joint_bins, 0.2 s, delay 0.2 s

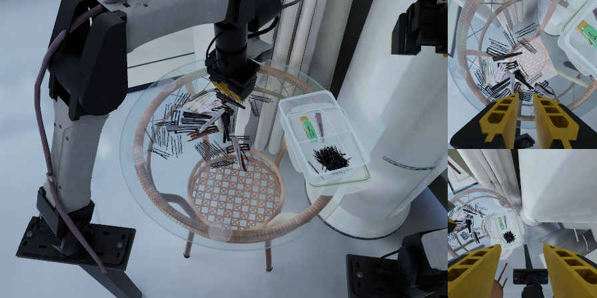R joints 16 78 99 -85 9 13, 275 -255 309, 46 -2 -89, 2 -100 3, 60. L joints -40 119 106 -73 1 -8, 319 43 120, 5 -5 -100, -53 -85 2, 20. Camera -199 1 695, 54 7 -84, 12 -99 0

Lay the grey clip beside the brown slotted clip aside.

128 128 128 128 128 128 163 130 131 122 132 128 134 53
